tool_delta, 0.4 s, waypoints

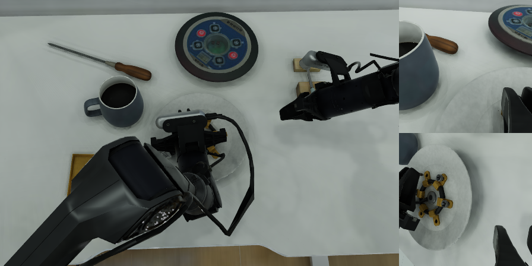R 198 775 392, -64 76 12, 75 59 31, 26. L -16 792 392, -13 39 91, 99 -1 14, 12. Camera 863, 2 91 41, 100 -2 0

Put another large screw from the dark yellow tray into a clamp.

R500500500500500500501 L496503500500500500492
